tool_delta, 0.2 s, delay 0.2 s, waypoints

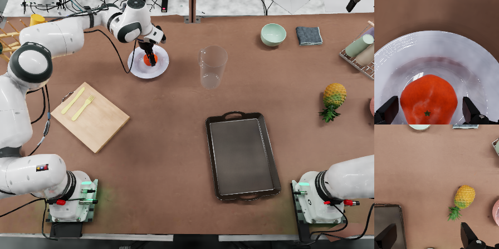R 560 549 607, -1 99 -10, 100 2 8, 89. L -214 989 758, 0 100 0, 39 0 -92, 89. Camera 1026, -1 93 36, 100 2 0

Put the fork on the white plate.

R500500500500500500501 L479508425500500501461
